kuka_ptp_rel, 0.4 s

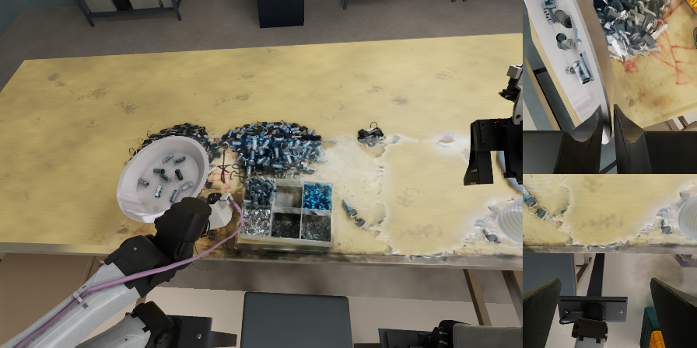R joints -10 86 110 -88 -5 -11, 274 -353 303, 43 1 -90, 2 -100 1, 87. L joints -35 55 38 -35 -42 42, 251 294 165, 76 28 -58, -49 -33 -80, 9. Camera -1 -2 772, 51 12 -85, 6 -99 -10

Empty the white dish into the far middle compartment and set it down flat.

L: PTP_REL {A1 -8.85, A2 4.20, A3 4.52, A4 -2.67, A5 -0.77, A6 -5.38}
L: GRIP(0.0)
